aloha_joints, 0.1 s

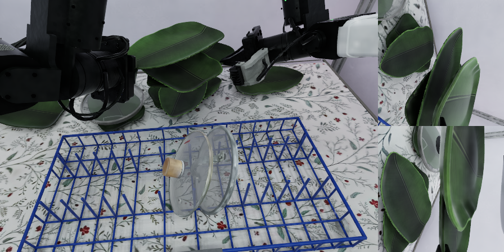R joints 17 127 103 -9 -43 -108, 530 -115 182, 38 83 -41, 26 33 91, 2. L joints -42 105 85 -11 -21 -102, 440 86 237, 84 -27 -48, 46 -14 88, 3. Camera 37 -11 486, 69 -1 -73, -6 -100 -3
[-0.735, 1.832, 1.488, -0.193, -0.366, -1.787, 0.03, 0.298, 2.219, 1.789, -0.159, -0.750, -1.886, 0.02]

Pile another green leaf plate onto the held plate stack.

[-0.729, 1.853, 1.447, -0.128, -0.367, -1.774, 0.00, 0.298, 2.219, 1.789, -0.159, -0.750, -1.886, 0.00]
